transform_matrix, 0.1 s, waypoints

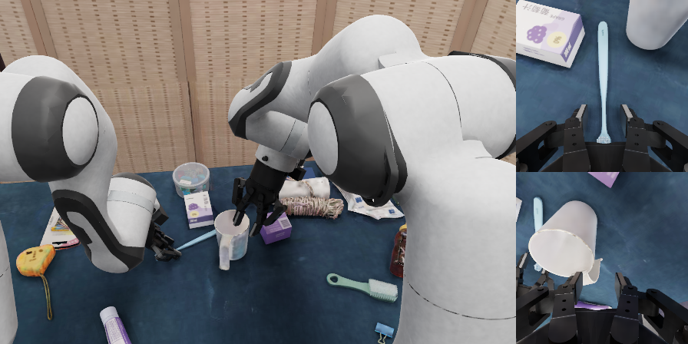R 481 -43 137, -33 38 -86, -67 -74 -7, 38. L 513 144 22, 26 -46 -85, -87 -49 0, 38. Camera -152 -30 850, 75 -4 -66, -5 -100 1
right matrix: 0.662 -0.673 -0.331 0.481 -0.556 -0.737 0.384 -0.043 -0.503 -0.070 -0.862 0.137; gripper: 0.038
left matrix: 0.416 -0.871 0.261 0.513 -0.740 -0.491 -0.459 0.144 0.528 -0.002 -0.849 0.022; gripper: 0.038

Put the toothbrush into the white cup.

right matrix: 0.642 -0.681 -0.351 0.492 -0.569 -0.731 0.378 -0.048 -0.514 -0.044 -0.857 0.140
left matrix: 0.408 -0.876 0.255 0.513 -0.743 -0.482 -0.464 0.143 0.530 0.000 -0.848 0.021
